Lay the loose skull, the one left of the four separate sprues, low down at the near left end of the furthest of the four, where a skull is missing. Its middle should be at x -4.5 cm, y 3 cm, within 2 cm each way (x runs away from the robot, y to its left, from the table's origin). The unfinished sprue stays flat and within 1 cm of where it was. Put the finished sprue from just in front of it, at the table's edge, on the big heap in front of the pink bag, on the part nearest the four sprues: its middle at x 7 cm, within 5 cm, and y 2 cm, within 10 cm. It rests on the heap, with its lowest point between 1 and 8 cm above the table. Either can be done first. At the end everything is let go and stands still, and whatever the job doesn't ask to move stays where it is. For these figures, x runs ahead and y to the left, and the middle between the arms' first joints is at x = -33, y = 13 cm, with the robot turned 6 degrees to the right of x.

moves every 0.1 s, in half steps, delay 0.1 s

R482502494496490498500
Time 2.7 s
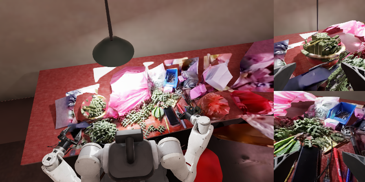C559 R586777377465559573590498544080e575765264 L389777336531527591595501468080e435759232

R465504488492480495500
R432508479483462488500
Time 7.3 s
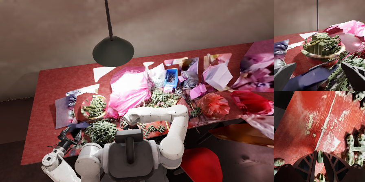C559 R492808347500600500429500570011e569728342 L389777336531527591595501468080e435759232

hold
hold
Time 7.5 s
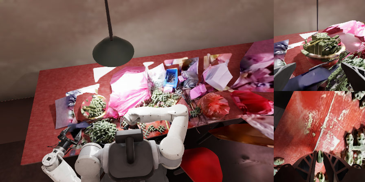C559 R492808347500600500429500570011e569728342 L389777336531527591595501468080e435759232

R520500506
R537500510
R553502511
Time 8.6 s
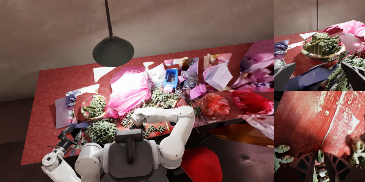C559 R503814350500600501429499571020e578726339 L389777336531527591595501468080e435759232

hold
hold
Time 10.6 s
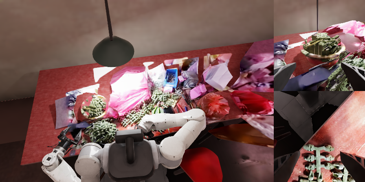C559 R517811335500600501417500556072e591720331 L389777336531527591595501468080e435759232

R500522498
R498514496
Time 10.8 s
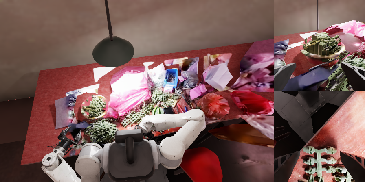C559 R517813335500600501417500556072e590721331 L389777336531527591595501468080e435759232

R498508498500498500460
R500504498500498500460
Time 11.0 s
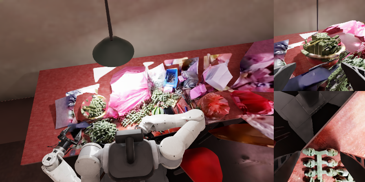C559 R517814335500600501417500556058e590722331 L389777336531527591595501468080e435759232

R500500500500500500460
R500500500500500500461
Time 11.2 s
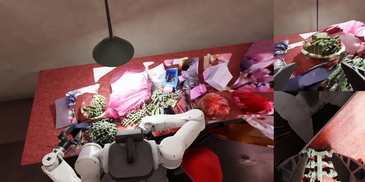C559 R517814335500600501417500555027e590722331 L389777336531527591595501468080e435759232

R500500500500500500474
R500500500500500500492
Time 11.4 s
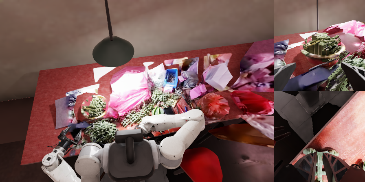C559 R517814335500600501417500555008e590722331 L389777336531527591595501468080e435759232

R500500500500500500493
R500500500500500500493
R500500500500500500493
R500494500
R500490500
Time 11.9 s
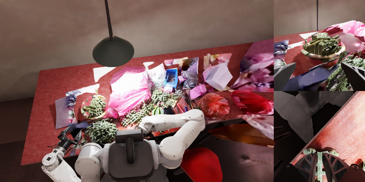C559 R517814335500600500417500555008e590722331 L389777336531527591595501468080e435759232

R500476502
R500464502
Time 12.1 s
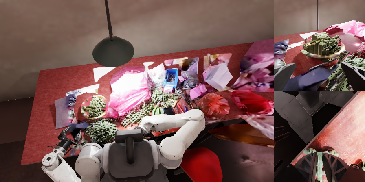C559 R517812334500600500416500555008e590721331 L389777336531527591595501468080e435759232

R497462512
R496466518
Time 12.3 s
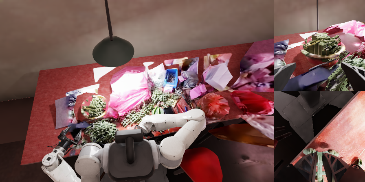C559 R516809335500600500416500555008e591720331 L389777336531527591595501468080e435759232

R499478514
R499490506
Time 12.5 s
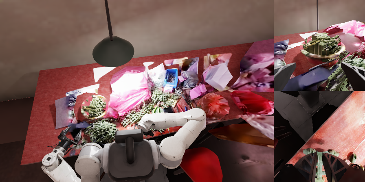C559 R516806336500600501417500555008e591719331 L389777336531527591595501468080e435759232

hold
hold
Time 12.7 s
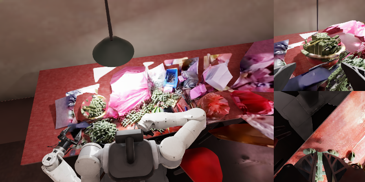C559 R516806336500600501417500555008e591718332 L389777336531527591595501468080e435759232

hold
R494492518
R489486531502500500493
R476476564508500501493
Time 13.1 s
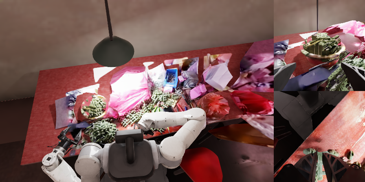C559 R515805339500600501417500556008e590718333 L389777336531527591595501468080e435759232

R465470585510500501493
R456478600512500501493
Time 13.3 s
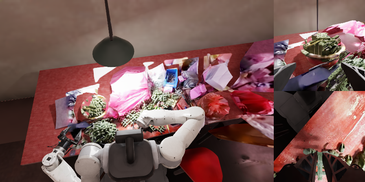C559 R512802347500600504417498556008e587717335 L389777336531527591595501468080e435759232

R456490600512500501493
R459496590510498501493
